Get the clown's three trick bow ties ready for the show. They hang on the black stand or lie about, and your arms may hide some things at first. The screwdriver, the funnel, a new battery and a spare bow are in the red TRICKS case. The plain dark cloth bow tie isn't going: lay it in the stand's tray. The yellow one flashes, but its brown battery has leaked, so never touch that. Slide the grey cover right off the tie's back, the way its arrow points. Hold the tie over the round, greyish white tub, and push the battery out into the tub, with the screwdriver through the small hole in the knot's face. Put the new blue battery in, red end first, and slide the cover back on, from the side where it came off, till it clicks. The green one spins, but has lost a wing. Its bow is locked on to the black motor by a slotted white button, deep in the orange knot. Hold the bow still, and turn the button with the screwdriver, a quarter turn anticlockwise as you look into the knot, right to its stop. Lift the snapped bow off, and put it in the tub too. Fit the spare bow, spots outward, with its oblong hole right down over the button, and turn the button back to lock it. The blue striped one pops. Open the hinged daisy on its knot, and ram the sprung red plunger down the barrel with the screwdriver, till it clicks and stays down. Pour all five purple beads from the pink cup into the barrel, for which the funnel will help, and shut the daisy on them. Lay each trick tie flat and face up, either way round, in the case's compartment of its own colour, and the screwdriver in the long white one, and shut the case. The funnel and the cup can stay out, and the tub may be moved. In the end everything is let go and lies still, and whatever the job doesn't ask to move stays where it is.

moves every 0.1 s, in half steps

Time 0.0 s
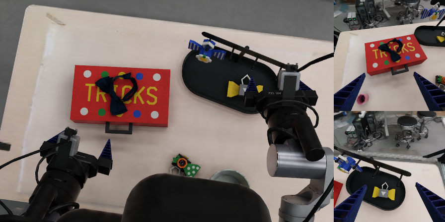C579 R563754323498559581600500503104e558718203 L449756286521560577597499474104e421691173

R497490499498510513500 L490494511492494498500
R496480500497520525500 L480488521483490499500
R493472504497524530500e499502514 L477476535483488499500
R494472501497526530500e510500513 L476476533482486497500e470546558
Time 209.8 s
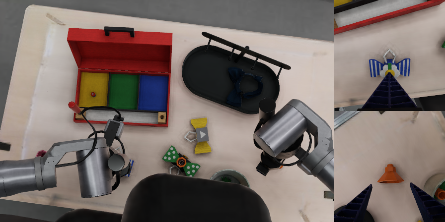C579 R573789274524595482440500420081e595695237 L460792271503599514596501473000e399700250

hold
hold
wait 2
L519478500500504500540
L538454500498508501540
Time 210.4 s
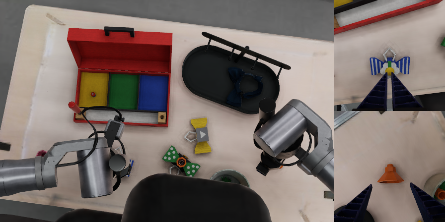C579 R573789274524595482440500420081e595695237 L461789271502599513596501471020e400700252

L567466501499512498532
L576492505499514498512
L571506501498516501500
L569506502498516501500
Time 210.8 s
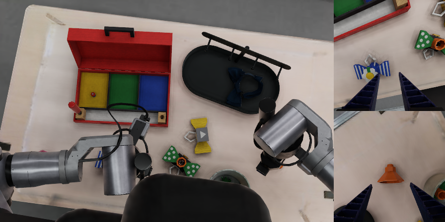C579 R573789274524595482440500420081e595695237 L475786271504599511592501462042e411705257

L570504499498516501500
L568504500498514501500e565522510
L568506500498514501500e566518509
L569506502498514501500
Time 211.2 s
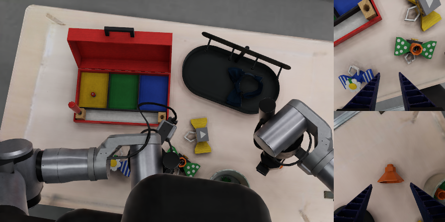C579 R573789274524595482440500420081e595695237 L490787271505599509588500452042e424709259

L563504504498514501500
L539502502500508500500
L530502503500506500500
L533504501500508500500
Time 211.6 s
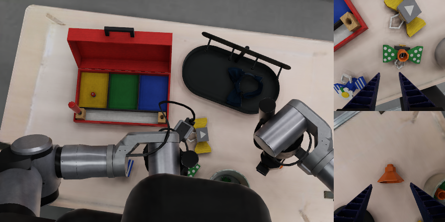C579 R573789274524595482440500420081e595695237 L498788271505600508584500446042e432709262

L538502500500508500500
L526502500
L522502501498504501500
L518502498e518492515
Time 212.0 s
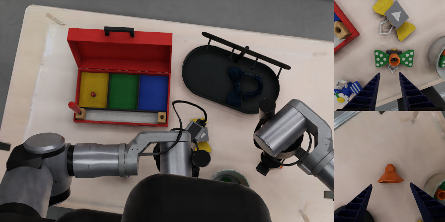C579 R573789274524595482440500420081e595695237 L503788271505600507582500443042e438709262

L514500501500504500500e515490517
L513500502
L514500501
L514500501
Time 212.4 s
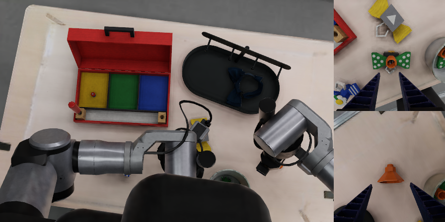C579 R573789274524595482440500420081e595695237 L506788271505600507582500442042e440708264

L513502502500504500500
L509502499
L506500499e505492511
Le502492511
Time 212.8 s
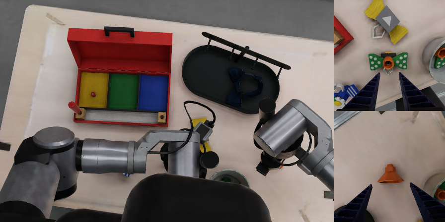C579 R573789274524595482440500420081e595695237 L507788270505600507581500441042e442707265

hold
hold
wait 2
L499514505502498499500
L500526507
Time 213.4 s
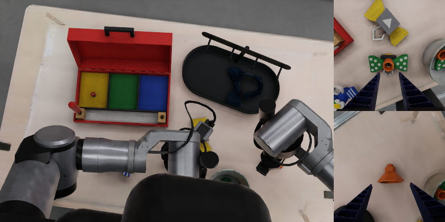C579 R573789274524595482440500420081e595695237 L508790271506600508581500441042e442707266

L497530507502498499500
L500524504
L503518501
L503514501
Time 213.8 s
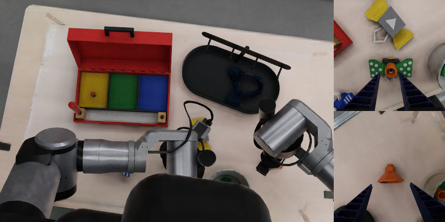C579 R573789274524595482440500420081e595695237 L507795273506599508581500442042e442708265

L502512499
L503512498
L503510498e507496507
L503510498e505494509
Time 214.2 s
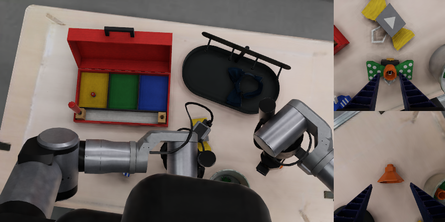C579 R573789274524595482440500420081e595695237 L508797272506599508581500442042e443708265

L501508502
L500506500
hold
L503500498500498500460
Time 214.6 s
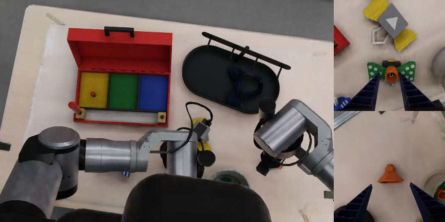C579 R573789274524595482440500420081e595695237 L507798273506599508582500442035e443707265

L503498498500500500460
L503498498500500500473
L502500499500500500475
L502500499500500500475
L503498498500500500475
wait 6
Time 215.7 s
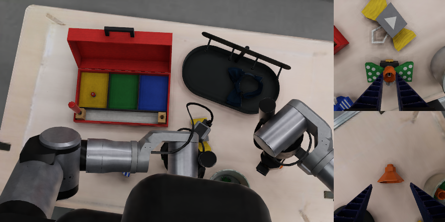C579 R573789274524595482440500420081e595695237 L508798272505600508582500442027e443707266

hold
L500456500500504500490
L500412500500506500490
L496398516501520497490
L487408524501534497490
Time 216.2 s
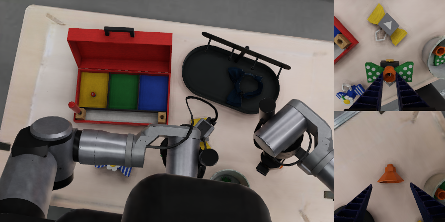C579 R573789274524595482440500420081e595695237 L506782273506600507575500434027e440703271

L472442546502534499490
L465470554502528499490
L470490539500514500490
L475496539500512500490
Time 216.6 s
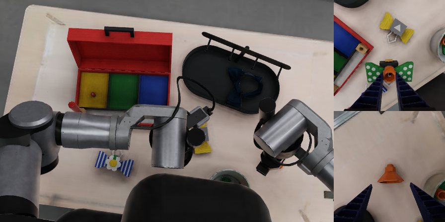C579 R573789274524595482440500420081e595695237 L500777282507600506562500422027e433697277

L466498549500518500490
L454498563503518501490
L457498559500520500490
L457500559500520500490
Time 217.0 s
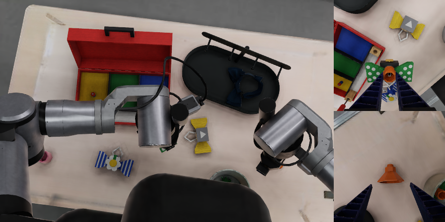C579 R573789274524595482440500420081e595695237 L492776293508600505549500413027e427692279

L454500563500518500490
L455500560500518500490
L454498563503518501490
L456498562501520502490
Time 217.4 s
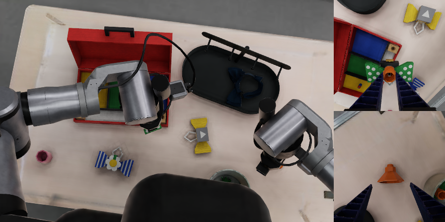C579 R573789274524595482440500420081e595695237 L484777303509600504537501407027e422688281

L455498560500520500490
L454500563502518499490e484490500
L455500560500516500490e488494500
L460506553500518500490
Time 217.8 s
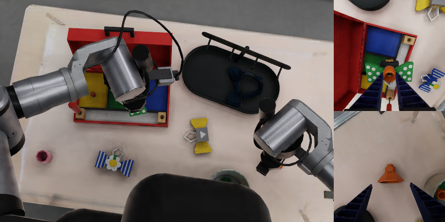C579 R573789274524595482440500420081e595695237 L475777316509600503519501402027e419685282

L460510550501518502490
L467508541500516500490
L481518526500514500490
L491524515500512500490
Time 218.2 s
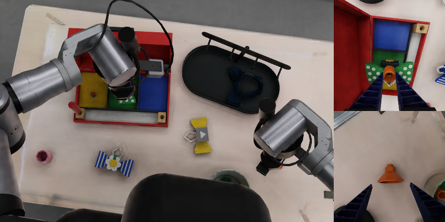C579 R573789274524595482440500420081e595695237 L469780323509600502507501400027e420684283

L496524505500510500490
L495520503500508500490
L497518502500508500490
L497516502
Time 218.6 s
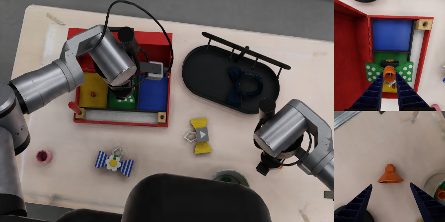C579 R573789274524595482440500420081e595695237 L469783325510600502501502400027e422686283

L497514499500504500490
L497512499500506500490
L497512499
L496512500498504501490
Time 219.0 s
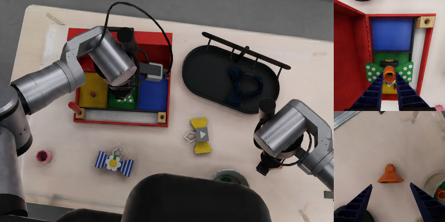C579 R573789274524595482440500420081e595695237 L468786325509600502497502400027e423686282

L497508499
hold
hold
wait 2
L501504497
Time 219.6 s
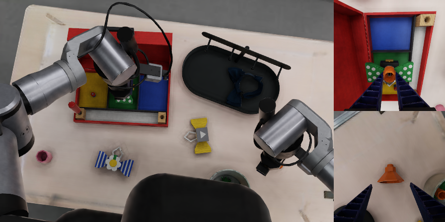C579 R573789274524595482440500420081e595695237 L468786325509600501496501400027e423687282

L502508496
L501512495499500498490
L501512495
L499512494497500499490
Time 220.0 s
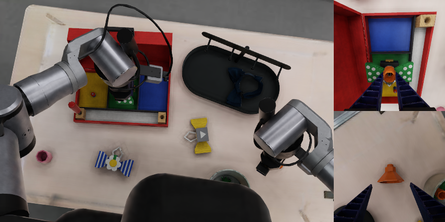C579 R573789274524595482440500420081e595695237 L469788324510600501496501400027e424688282

L503512493
L500508496
L499508498
L499510498
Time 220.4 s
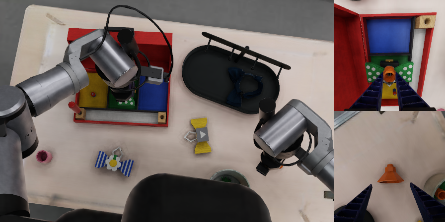C579 R573789274524595482440500420081e595695237 L469789324510599500496500400027e425688282

L498514497
L498510497
L497510499
L497512499
